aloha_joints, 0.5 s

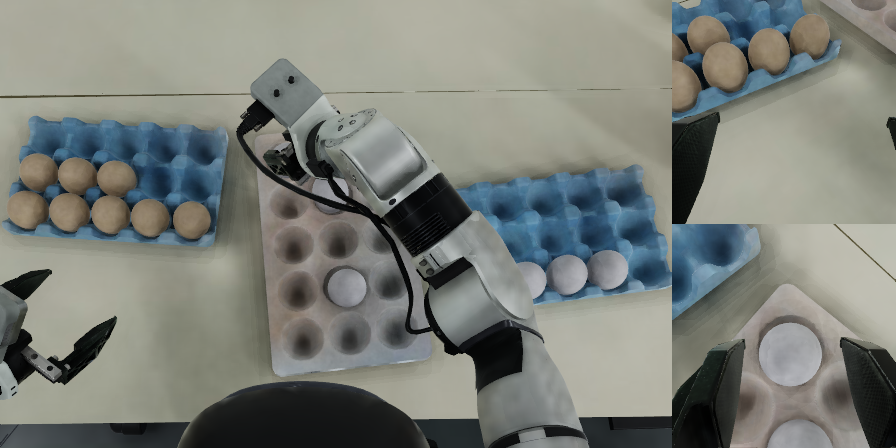R joints -88 -9 31 44 34 65 17, 399 54 78, 42 47 -78, 73 -68 -2, 46. L joints 20 127 -56 -18 -96 -68 -27, 213 254 101, 73 -48 -47, -54 -84 1, 81. Camera 65 -3 725, 35 0 -94, 1 -100 0
[0.348, 2.211, -0.985, -0.310, -1.678, -1.187, -0.476, 0.99, -1.535, -0.151, 0.548, 0.761, 0.595, 1.127, 0.301, 0.56]

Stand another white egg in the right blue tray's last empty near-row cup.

[0.348, 2.211, -0.985, -0.310, -1.678, -1.187, -0.476, 1.00, -1.455, -0.127, 0.577, 0.782, 0.570, 1.035, 0.293, 0.55]
